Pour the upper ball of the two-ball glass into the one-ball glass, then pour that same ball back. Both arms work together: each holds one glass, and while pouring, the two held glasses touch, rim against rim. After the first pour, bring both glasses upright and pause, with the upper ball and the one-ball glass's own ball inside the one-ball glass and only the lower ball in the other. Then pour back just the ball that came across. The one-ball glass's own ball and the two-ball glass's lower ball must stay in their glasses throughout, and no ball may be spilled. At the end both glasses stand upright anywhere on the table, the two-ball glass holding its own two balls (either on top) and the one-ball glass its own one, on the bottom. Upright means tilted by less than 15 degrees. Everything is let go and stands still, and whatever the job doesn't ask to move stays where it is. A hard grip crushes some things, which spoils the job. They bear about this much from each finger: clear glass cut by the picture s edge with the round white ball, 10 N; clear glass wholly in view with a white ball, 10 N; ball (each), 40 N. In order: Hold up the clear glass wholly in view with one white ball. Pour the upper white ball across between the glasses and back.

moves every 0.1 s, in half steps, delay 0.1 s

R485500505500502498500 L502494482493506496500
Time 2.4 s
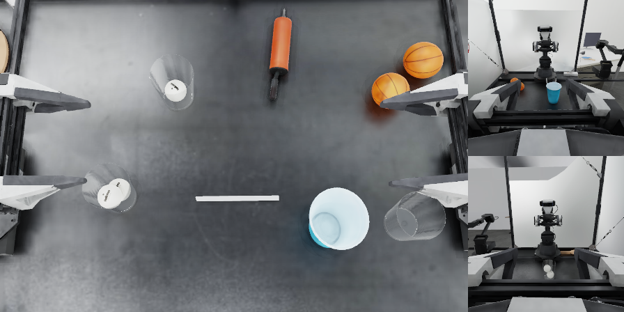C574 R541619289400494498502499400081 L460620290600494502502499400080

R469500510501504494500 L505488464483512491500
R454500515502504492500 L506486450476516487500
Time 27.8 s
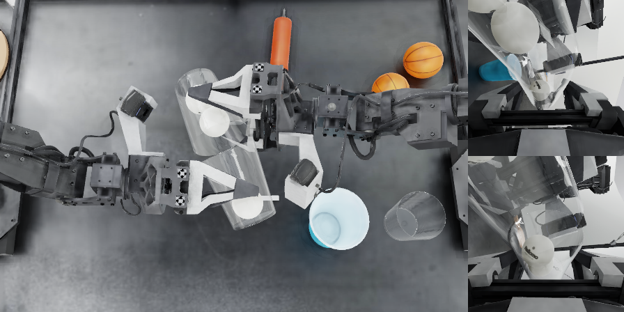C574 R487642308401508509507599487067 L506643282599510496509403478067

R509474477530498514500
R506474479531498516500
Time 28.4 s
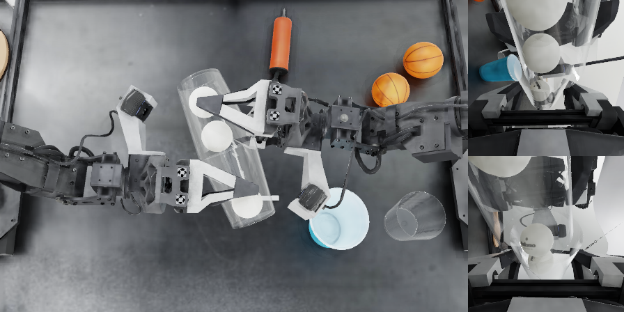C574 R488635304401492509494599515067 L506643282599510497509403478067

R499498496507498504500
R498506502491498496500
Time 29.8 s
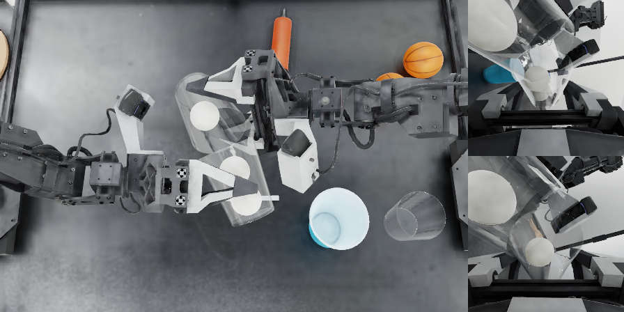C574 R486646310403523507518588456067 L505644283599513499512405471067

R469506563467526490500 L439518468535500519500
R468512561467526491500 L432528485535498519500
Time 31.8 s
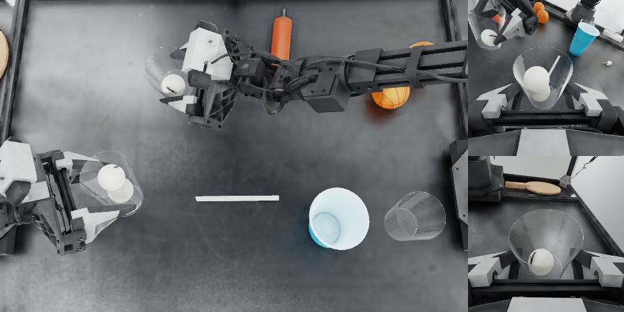C574 R471677336417549526480516403067 L458674290586541532543478412067

R488532518480516510500 L467562512526500515500
R490514518491510506500 L476542508518502512500
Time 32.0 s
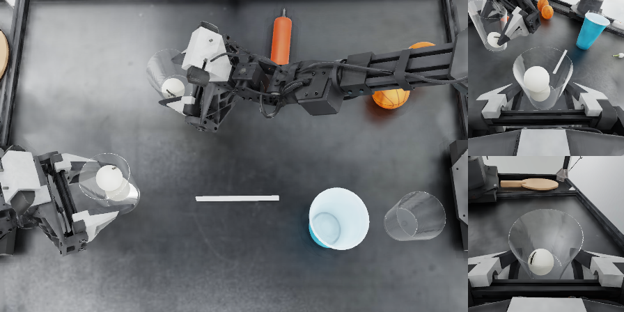C574 R470682337417550526474508404067 L456679291584542535544487411067

R491510517497506506500 L482536507511500508500
R491508515499504506500 L484538507507500505500
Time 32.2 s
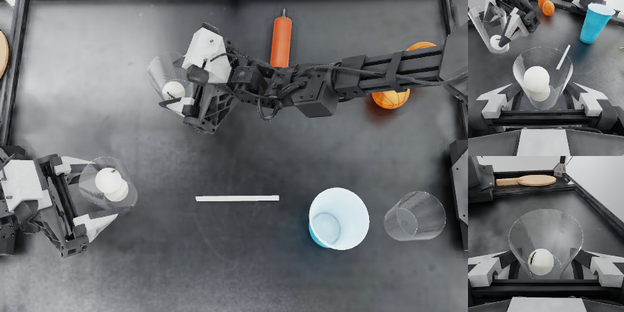C574 R470686337418550527471504404067 L455683292583542538544493411067

R491508513499504506500 L487536506507502505500
R491504513 L487530504507502505500
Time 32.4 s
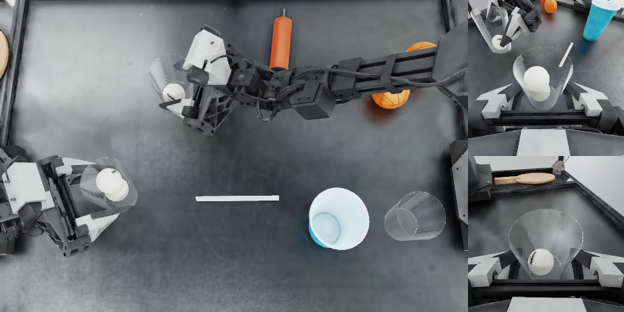C574 R470688337418550527470503405067 L455685292582542538545494411067

R493500513 L487528506505502505500
R491498513501502506500 L487524504
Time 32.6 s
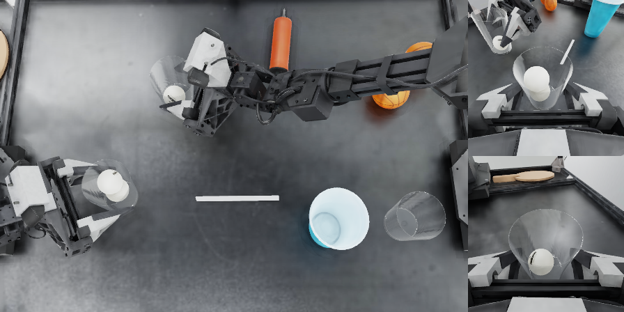C574 R470690337418550527470502405067 L454687292582542539545496411067

R491498513 L487522506503500505500
R491500513 L489522504505500505500
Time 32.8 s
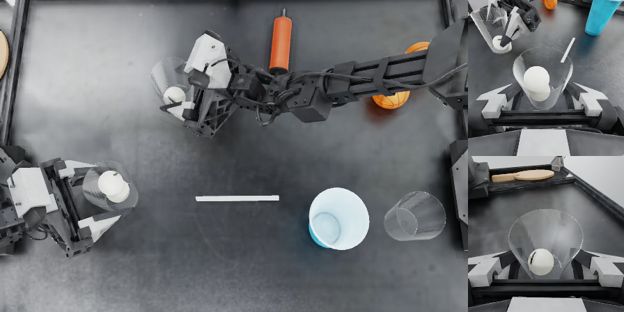C574 R470691337418550527469501405067 L454689292582542539544496411067

R491496513501502504500 L489520504
R494494511 L491514504
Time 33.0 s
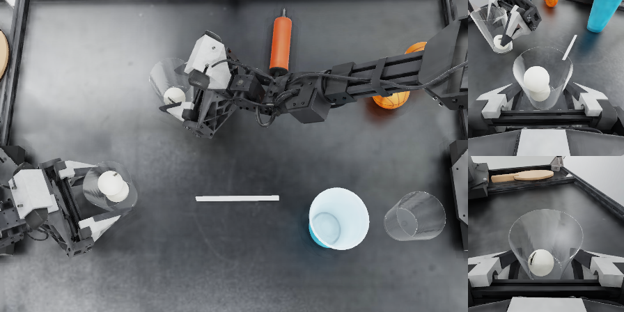C574 R469692338417549527469500405067 L453690292581542540545498411067

R496494509 L493508503
R498492510 L491506502
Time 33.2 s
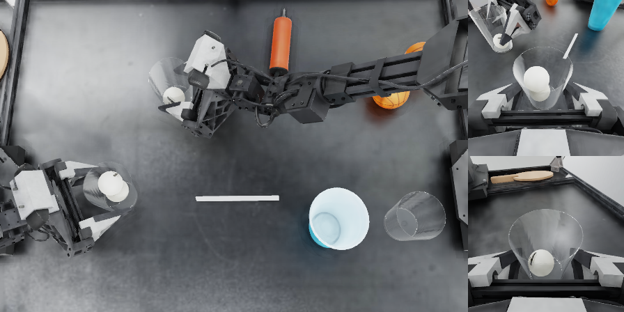C574 R469692338417549528468500405067 L453691292581542540544499410067

R498492510 L491504502
R498492510 L493504503
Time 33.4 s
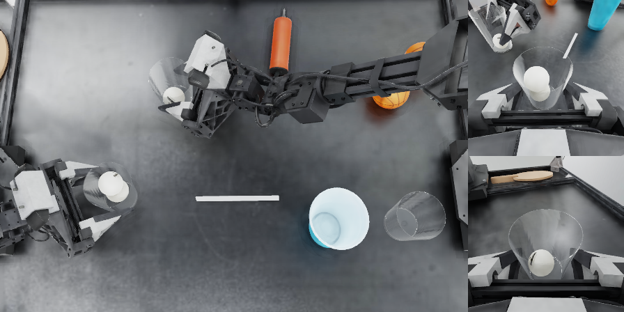C574 R469692338417549528468500405067 L453691292581542540544499410067

R498492510 L493504503
R498494508 L493502503
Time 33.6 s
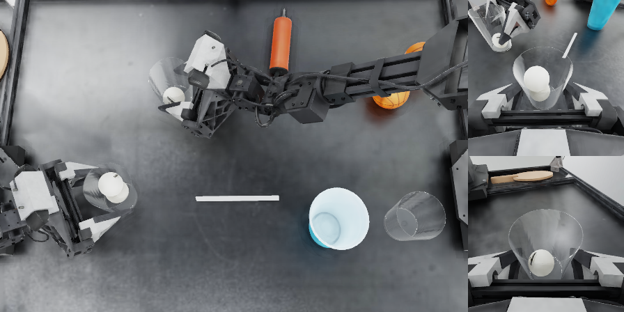C574 R469692338417549528468500405067 L453691292581543539544498410067

R498494508 L496500501
R499494506
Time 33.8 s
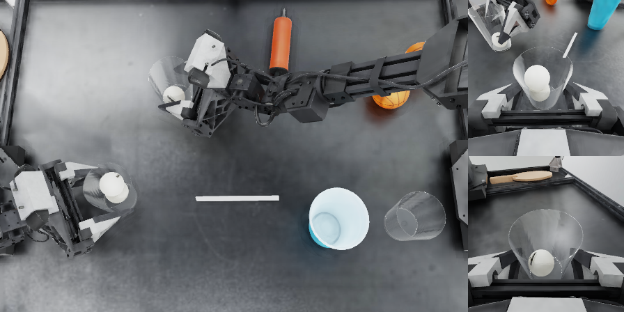C574 R469692339417549528468500405067 L453691292581543539544498410067

R496494501 L497500504
R496494499 L497500504
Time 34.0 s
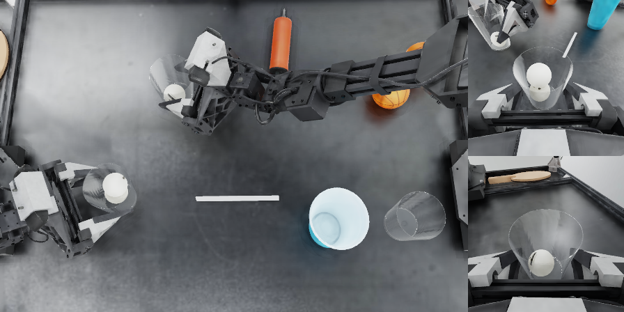C574 R469692339417548528467500405067 L453692292581543539544499410067

R496496497
R497496495
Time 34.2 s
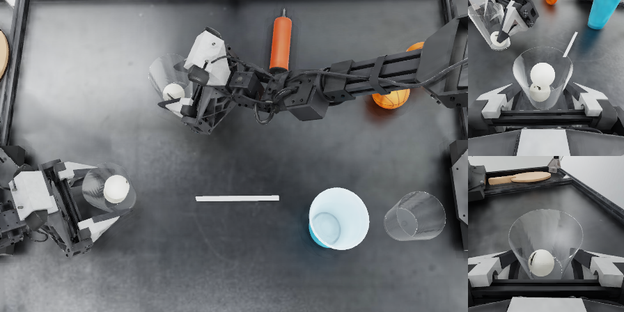C574 R469691339417548528468500405067 L453692292581543540544499410067

hold
hold
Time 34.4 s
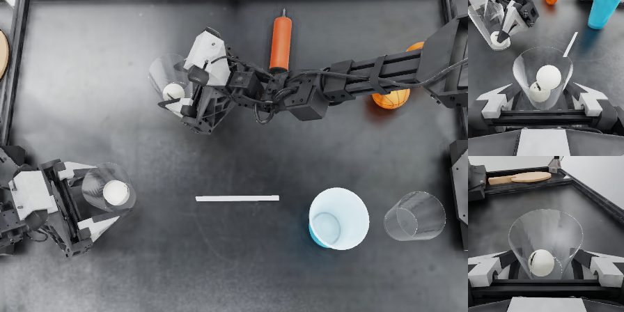C574 R469691339417548528468500405067 L453692292581543540544499410067

hold
hold
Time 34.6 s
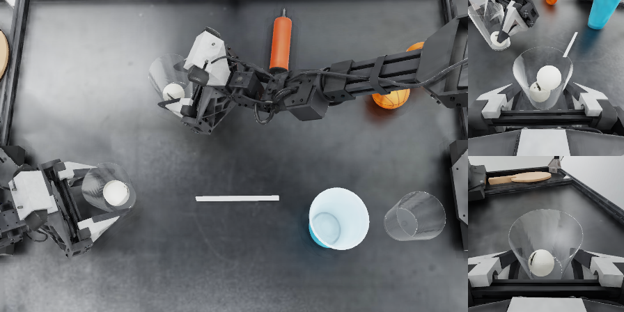C574 R469691339417548528468500405067 L453691292581543539544499410067

R500498500500500500513 L500500502500500500514
R500498500500500500513 L500500500500500500514
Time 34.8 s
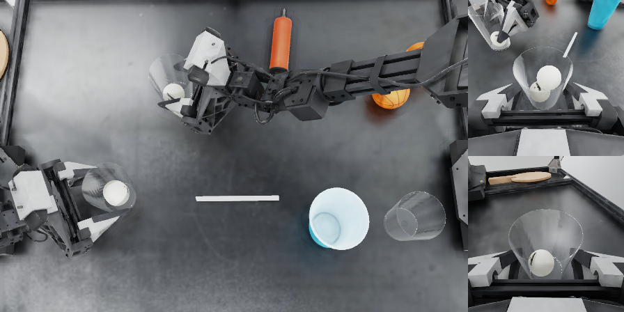C574 R469691339417548528468500405069 L453691292581543539544499410069

R500498500500500500508 L500500500500500500509
hold
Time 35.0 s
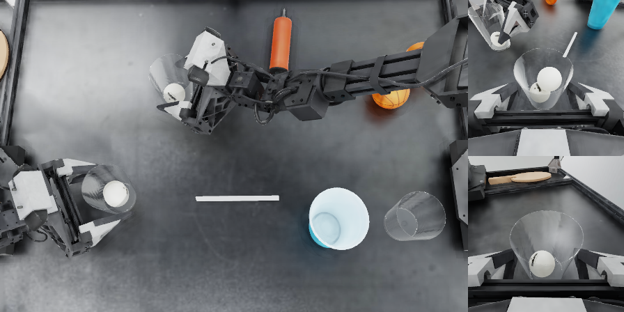C574 R469691339417548528468501405079 L453691292581543539544499410079

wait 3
R516474493 L483476493
R533450488 L469452484
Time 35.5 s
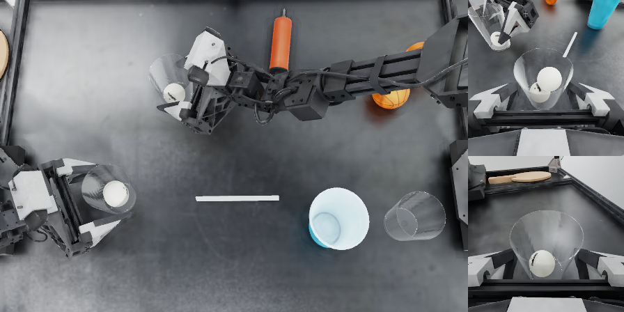C574 R469691339417548528468500405079 L452691292581543540545499410079

R540432485 L464440477
R542434486 L465440479
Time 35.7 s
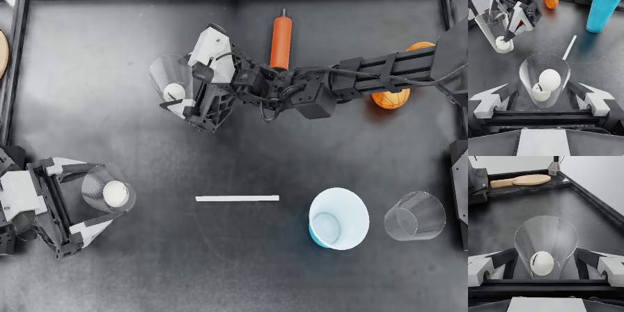C574 R472686339417548529468500405079 L450686291582542540544499410079

R539436487 L468442486
R535438487 L470440486
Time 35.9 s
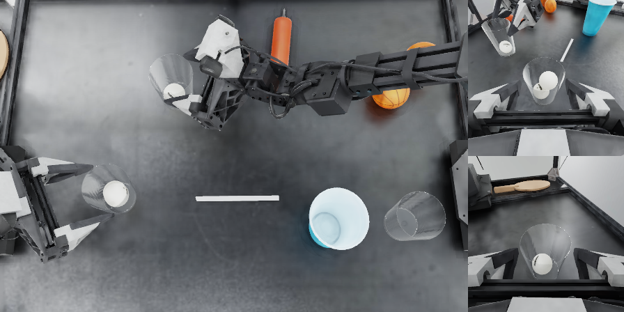C574 R475680338417548529468501405079 L447680290582542540544500410079

R533432486 L474432485
R533430486 L477424481
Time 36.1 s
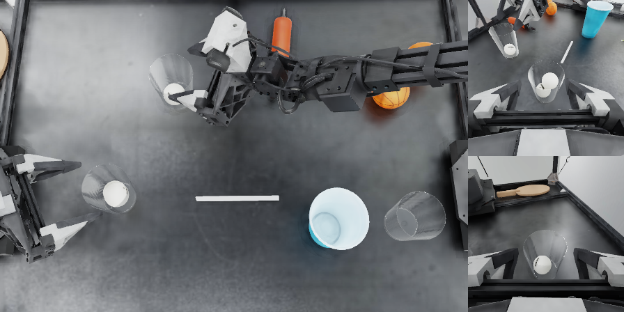C574 R477673337417547529468501405079 L444675290581543540544500410079

R523454488 L487448481
R514484492 L497474483
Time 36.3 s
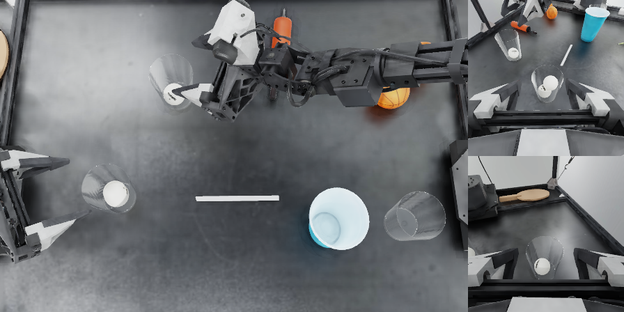C574 R479667336417547529468501405079 L441669289581543540544500410079

R507506493 L503488484
R505510493 L505490485
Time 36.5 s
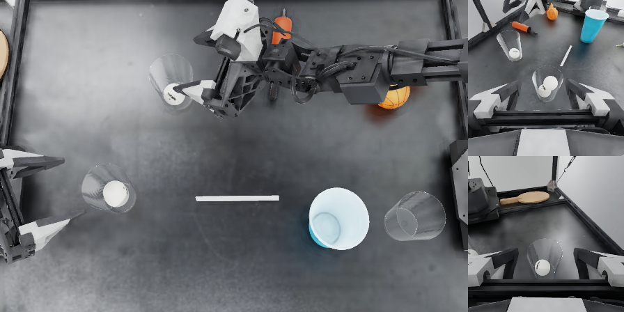C574 R480665336417547529467500405079 L441668289581543541545499411079

R507508495 L507490485
R505506495 L507490483
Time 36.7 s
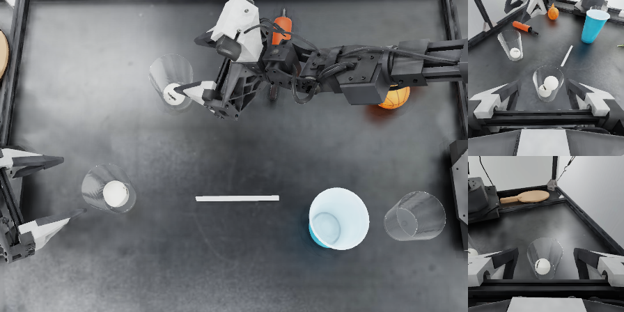C574 R480666336417548529467500405079 L441668289580543541546499411079

R503504496 L507494487
L504496491
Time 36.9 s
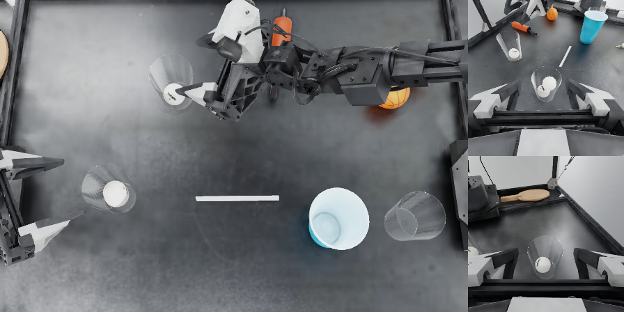C574 R481666336417548529468500405079 L441667288581543540545498411079

L501498494
hold
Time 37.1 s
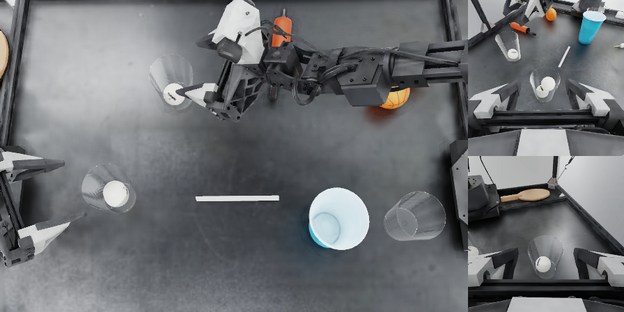C574 R481666336417548529468501405079 L441667288581543540545498411079

hold
hold
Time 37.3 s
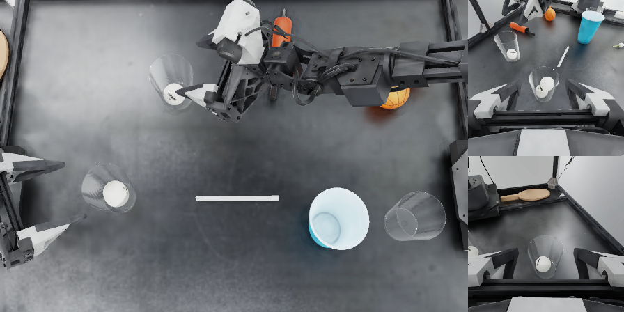C574 R481666335417548528468501405079 L441667287581543539544498410079

hold
hold
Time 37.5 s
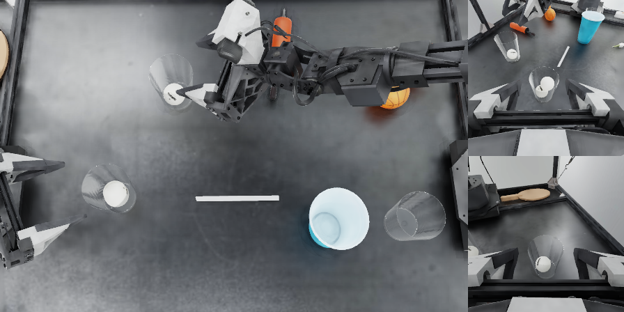C574 R481666335417548528468501405079 L441667287581543539544498410079

hold
hold
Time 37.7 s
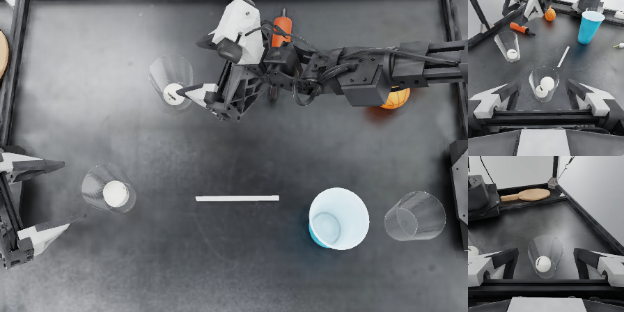C574 R481666335417548528468501405079 L441667287581543539544499410079

hold
hold
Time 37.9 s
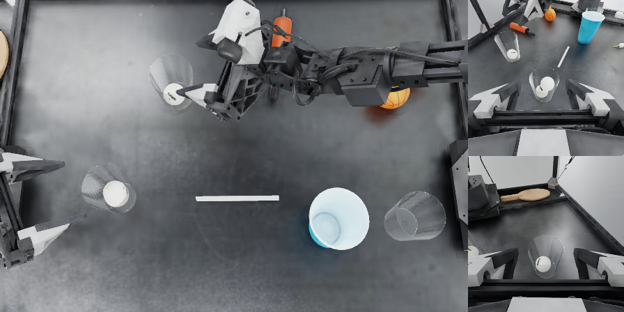C574 R481666335417548528468501405079 L441667287581543539544499410079

hold
hold
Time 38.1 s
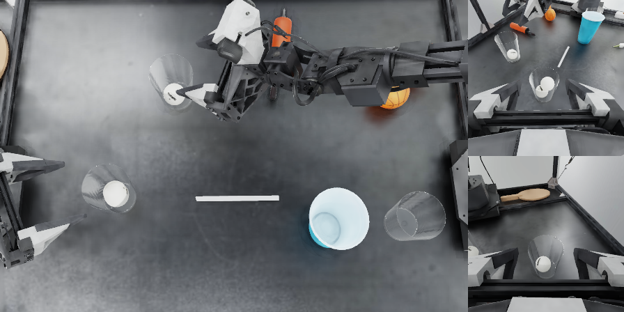C574 R481666335417548528468501405079 L441667287581543539544499410079

hold
hold
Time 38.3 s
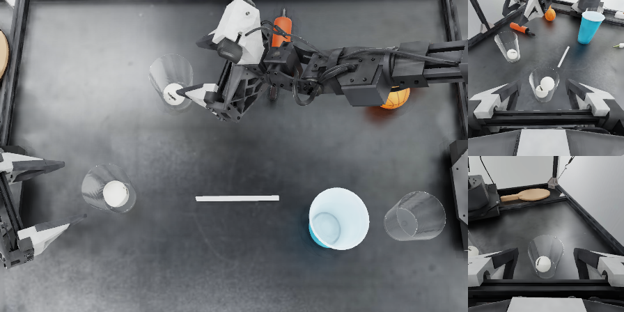C574 R481666335417548528468501405079 L441667287581543539544499410079

hold
hold
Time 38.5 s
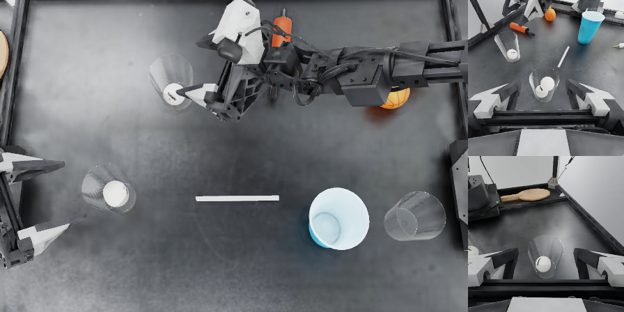C574 R481666335417548528468501405079 L441667287581543539544499410079

done
